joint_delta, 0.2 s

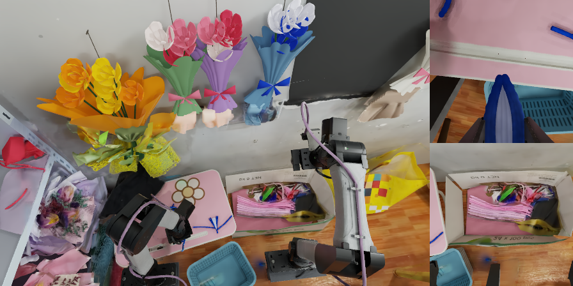R joints -14 75 89 -79 -6 -11, 272 -324 771, 44 -1 -90, -2 -100 0, 90. L joints -35 103 25 -14 0 -53, 151 168 403, -2 1 -100, 30 -95 -1, 26. Camera -93 12 1455, 57 -3 -82, -10 -99 -3

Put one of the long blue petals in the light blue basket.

L379544480574497505474
